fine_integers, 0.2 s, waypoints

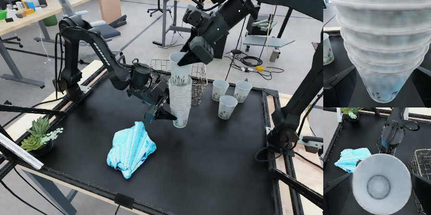R -57 -82 344, -10 66 -74, 99 16 0, 74. L -58 -78 122, -11 -95 -30, -99 11 0, 65. Camera -550 -184 593, 70 24 -67, 32 -95 0
-5692,-8215,34446,-16312,-19116,-6276,7427,-5819,-7844,12228,13327,-14864,9790,6539

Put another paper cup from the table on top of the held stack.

-5723,-8191,29964,-16152,-19171,-6267,7168,-5809,-7846,12234,13331,-14861,9793,6094
